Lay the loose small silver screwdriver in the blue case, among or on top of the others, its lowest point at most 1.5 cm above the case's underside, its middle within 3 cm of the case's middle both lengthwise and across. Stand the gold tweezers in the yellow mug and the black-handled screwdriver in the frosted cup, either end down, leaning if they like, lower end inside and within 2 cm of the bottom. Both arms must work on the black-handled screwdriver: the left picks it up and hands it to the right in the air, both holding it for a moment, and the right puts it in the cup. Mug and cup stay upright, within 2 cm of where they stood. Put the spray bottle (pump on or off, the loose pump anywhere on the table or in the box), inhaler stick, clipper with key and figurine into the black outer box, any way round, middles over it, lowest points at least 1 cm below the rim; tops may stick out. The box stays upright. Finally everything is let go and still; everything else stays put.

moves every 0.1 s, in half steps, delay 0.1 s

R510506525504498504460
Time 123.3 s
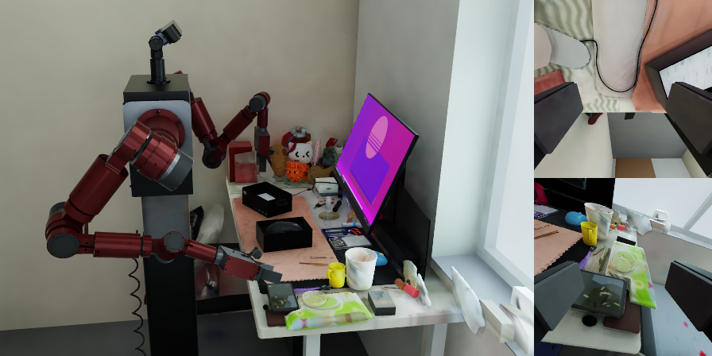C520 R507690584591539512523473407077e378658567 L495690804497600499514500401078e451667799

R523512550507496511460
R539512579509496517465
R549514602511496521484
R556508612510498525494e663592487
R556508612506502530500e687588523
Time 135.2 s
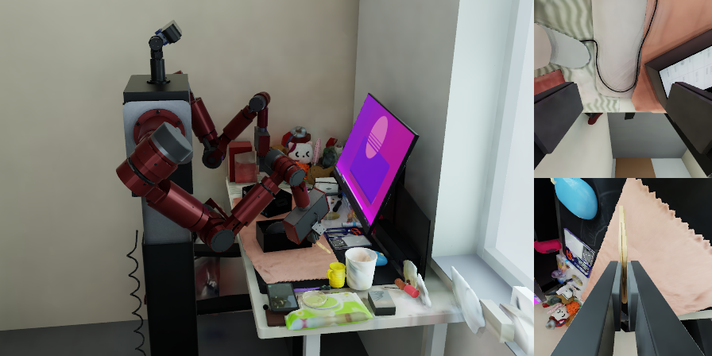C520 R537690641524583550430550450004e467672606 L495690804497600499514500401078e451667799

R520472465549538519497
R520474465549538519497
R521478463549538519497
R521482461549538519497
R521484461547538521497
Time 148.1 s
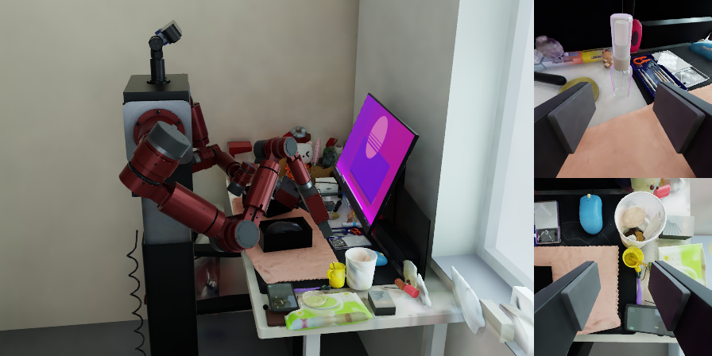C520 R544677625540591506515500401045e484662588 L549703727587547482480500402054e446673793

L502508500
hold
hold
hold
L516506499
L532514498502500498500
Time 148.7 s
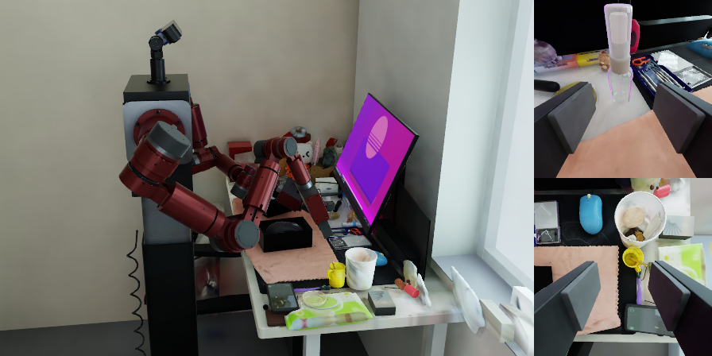C520 R544677625540591506515500401045e484662588 L550705727586548482480500402054e445674791

L536516499e495506462
L534516496e489510455
L522514496
L516508497
L512504497
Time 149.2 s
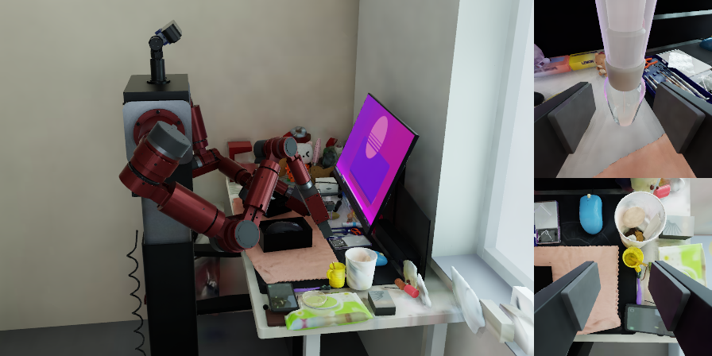C520 R544677625540591506515500401045e484662588 L558709727586547483480501402054e445675784

L508502499e490506477
L504502498498500500460e484510477
L498504498498500500460
L500500500500500500478
L500500500500500500487
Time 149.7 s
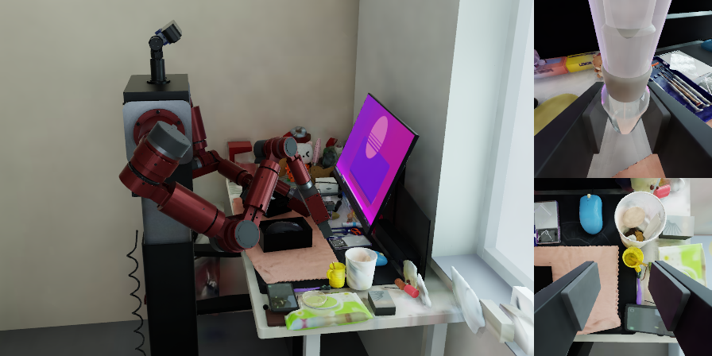C520 R544677625540591506515500401045e484662588 L559709726587547482480500402027e444675781

L500500500500500500488
L500502500500500500488
hold
hold
hold
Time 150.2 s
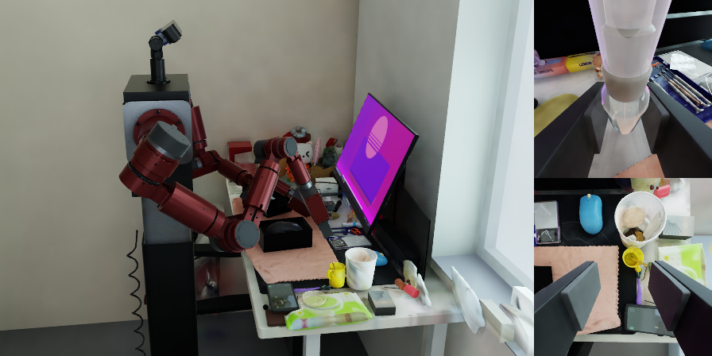C520 R544677625540591506515500401045e484662588 L559709726587547482480500402027e444675781

L498492500
L498486500
L494468506504502504490
L485450511507504511490
L468442522513510521490e516490525
L454442533518516529490e524482526
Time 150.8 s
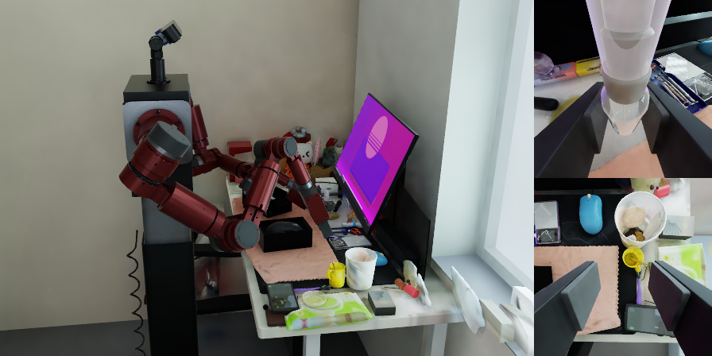C520 R544677625540591506515500401045e484662588 L555702729582554483478503403027e448673785

L439446540521518538490
L430454549527522544490
L428458551527522544490
L428464555529522542490e544460495
L426474555527522544490e535464484
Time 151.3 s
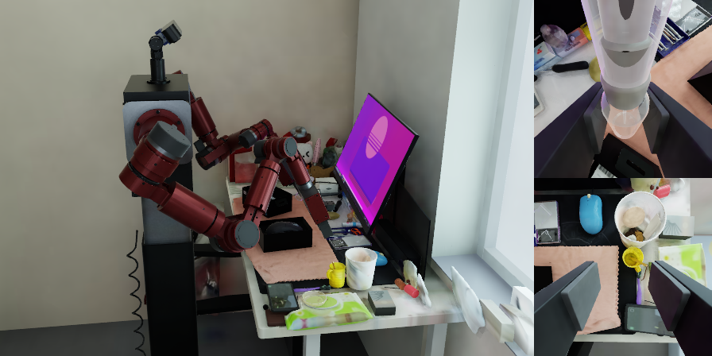C520 R544677625540591506515500401045e484662588 L535692742548587488456513411027e459663792

L420480549525520546490
L420488553527522544490
L420496555527522546490
L418506554527522546490
L416514552527522546490
